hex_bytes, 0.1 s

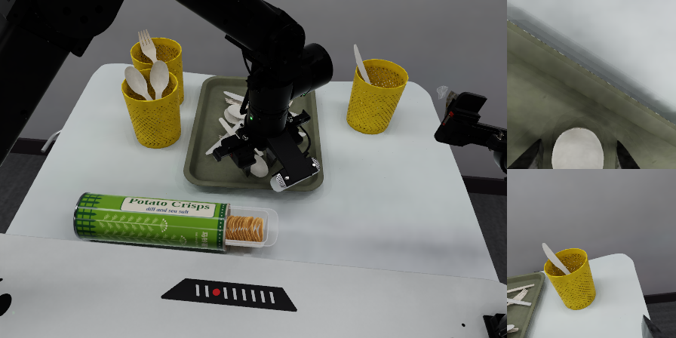R 297 305 397, -1 18 98, 98 22 -3, 88. L 25 492 467, -5 100 8, -84 0 -54, 44. Camera 507, 2 73 68, 100 -3 0

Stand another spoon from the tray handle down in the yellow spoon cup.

800800800800800800000802804800800800800813
